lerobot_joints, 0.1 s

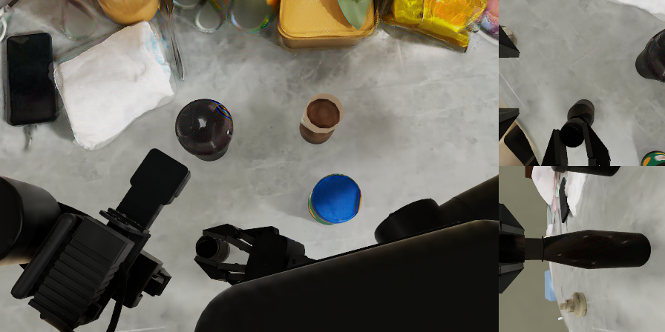R joints -44 -41 106 -136 129 -18 46, 188 87 175, 43 75 -50, -87 50 0, 29. L joints -52 63 -76 -138 149 62 87, 189 182 217, 1 0 -100, -70 -71 0, 52. Camera 161 42 899, 17 -4 -98, -24 -97 0
{"right_j1.pos": -43.9, "right_j2.pos": -40.8, "right_j3.pos": 106.4, "right_j4.pos": -135.7, "right_j5.pos": 128.7, "right_j6.pos": -18.1, "right_j7.pos": 45.9, "right_grip.pos": 27, "left_j1.pos": -52.5, "left_j2.pos": 63.2, "left_j3.pos": -76.3, "left_j4.pos": -138.1, "left_j5.pos": 149.0, "left_j6.pos": 62.4, "left_j7.pos": 86.9, "left_grip.pos": 49}

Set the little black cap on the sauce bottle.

{"right_j1.pos": -43.5, "right_j2.pos": -40.7, "right_j3.pos": 106.7, "right_j4.pos": -134.6, "right_j5.pos": 129.4, "right_j6.pos": -17.4, "right_j7.pos": 45.4, "right_grip.pos": 0, "left_j1.pos": -52.5, "left_j2.pos": 63.2, "left_j3.pos": -76.3, "left_j4.pos": -138.1, "left_j5.pos": 149.0, "left_j6.pos": 62.4, "left_j7.pos": 86.9, "left_grip.pos": 48}
